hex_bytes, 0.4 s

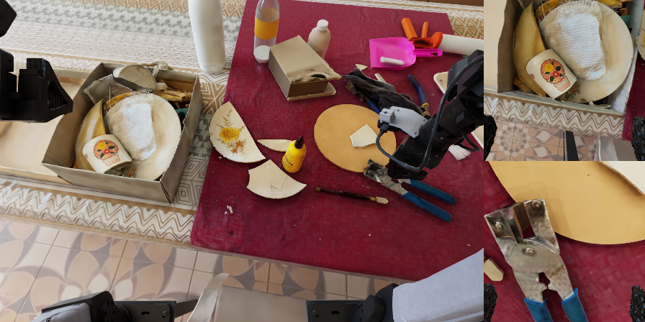R 352 492 251, -3 100 0, 68 2 73, 90. L -274 254 213, 2 89 45, 100 -1 -2, 94. Camera 561, 0 89 45, 100 0 0

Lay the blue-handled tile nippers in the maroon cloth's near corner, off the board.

75A7A38148047EF68F0A6800800800800800800000
